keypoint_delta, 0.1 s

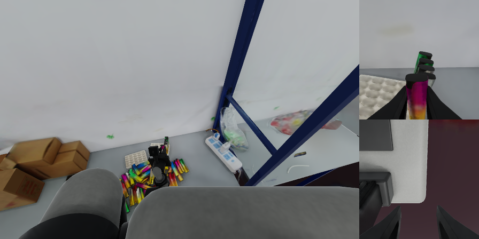R 260 884 2, 0 100 -1, 100 0 0, 38. L -92 637 400, 8 16 98, 97 -22 -4, 19. Base. Camera 717, 0 72 70, 100 0 0

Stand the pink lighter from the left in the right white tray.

R500500500505500500496500500 L502507501495501500505499499
